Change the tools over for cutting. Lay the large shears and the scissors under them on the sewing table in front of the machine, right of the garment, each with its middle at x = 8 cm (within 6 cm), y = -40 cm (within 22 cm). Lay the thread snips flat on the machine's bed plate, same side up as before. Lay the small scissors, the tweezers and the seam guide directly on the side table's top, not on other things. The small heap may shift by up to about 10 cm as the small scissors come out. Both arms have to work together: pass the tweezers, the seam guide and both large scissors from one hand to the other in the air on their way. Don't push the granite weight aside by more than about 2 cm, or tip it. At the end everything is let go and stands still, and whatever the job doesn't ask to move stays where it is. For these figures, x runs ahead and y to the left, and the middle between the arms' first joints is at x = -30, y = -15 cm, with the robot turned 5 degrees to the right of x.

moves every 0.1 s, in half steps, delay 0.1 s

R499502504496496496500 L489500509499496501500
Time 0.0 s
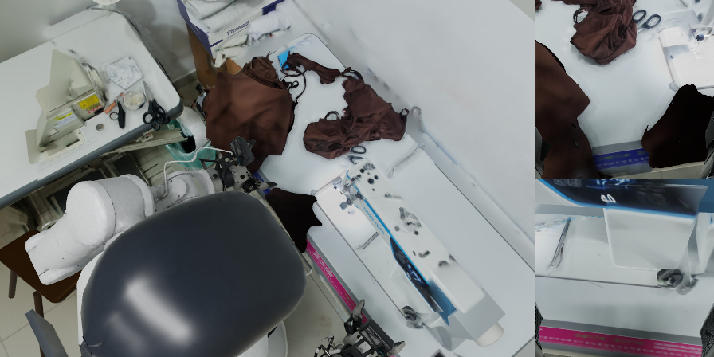C570 R571749253570525567569503427121e472726152 L498747352585528545547501412121e376723284

R497504509491490492500 L481500517499494501500
R492510520481478482484 L454502539496484504485
R489516528471470475484 L432502556494478506485
R486520534467464471476 L412502574494472509475
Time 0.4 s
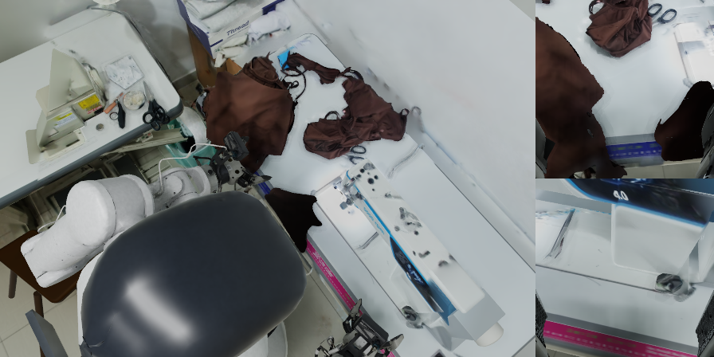C570 R570750255565526572576489436111e477725150 L491748358580531550553500415112e375721283

R484520537464462468484 L400504584493468510482
R484520537463462467477 L395502585493466510474
R485520538464460465484 L395502585493466513482
R487522537464458465477 L395502582493466510474
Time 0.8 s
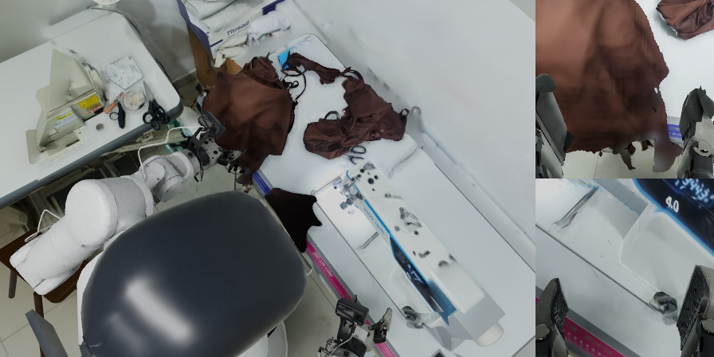C570 R566755263550533580583456466082e492724145 L471749374564540565571500430081e373718279

R489522537463460467485 L395504580494466509482
R492520537461460465478 L390514571493466510474
R494520538463458464484 L389516566492468511482
R496520538463458464479 L388522556492466511483
